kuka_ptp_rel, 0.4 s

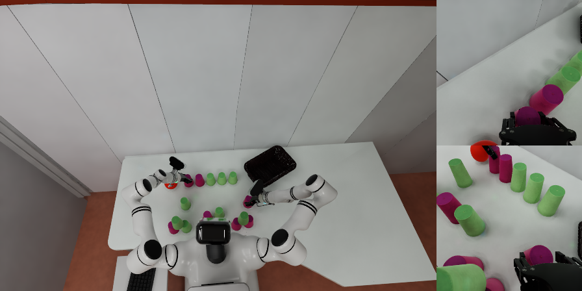R joints 61 61 -14 97 142 7 129, 340 -196 80, 32 38 -87, 77 -64 0, 61. L joints -76 -85 23 -50 -17 -18 75, 499 163 78, 38 -33 -87, -64 -77 0, 45. Camera -153 -14 1431, 54 -2 -84, -6 -100 -2

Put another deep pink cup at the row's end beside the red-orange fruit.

R: PTP_REL {A1 -0.52, A2 0.74, A3 0.26, A4 -0.61, A5 -0.34, A6 0.47, A7 -0.10}
R: GRIP(36.1)
L: PTP_REL {A1 0.06, A2 -0.20, A3 0.11, A4 0.28, A5 0.00, A6 -0.07, A7 -0.19}
L: GRIP(62.0)
